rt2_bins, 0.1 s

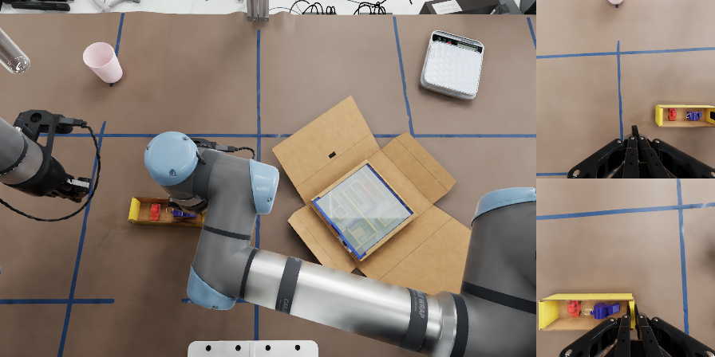R 391 111 30, -1 0 -100, -6 -100 0, 10. L 403 360 115, 0 0 -100, -6 -100 0, 0. Camera 189 -20 792, 35 -1 -94, -1 -100 1

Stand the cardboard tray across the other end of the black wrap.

0 129 125 141 128 128 133 255 123 108 134 126 128 119 255
